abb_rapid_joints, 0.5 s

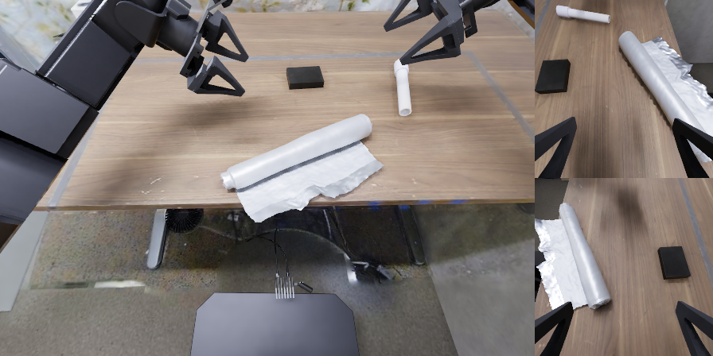R joints -71 35 58 -48 -97 83 76, 645 -202 189, -2 72 -69, 100 3 1, 99. L joints 54 -27 -41 71 79 -62 -71, 600 80 155, -1 -79 -62, -100 1 0, 94. Torso joints 60. Base. Camera 219 25 428, 51 1 -86, 1 -100 0
T_ROB_R: MoveAbsJ [-71.1,35.2,58.3,-48.3,-97.3,82.8,76.3], vmax, fine, tool0;
T_ROB_R: g_MoveTo 99.4;
T_ROB_L: MoveAbsJ [54.2,-27.3,-40.5,71.5,79.2,-62.1,-71.5], vmax, fine, tool0;
T_ROB_L: g_MoveTo 94.3;
Set_torso [60.0];
Set_base [0.0,0.0,0.0];

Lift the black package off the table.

T_ROB_L: g_MoveTo 94.2;
Set_base [23.6,4.8,0.0];
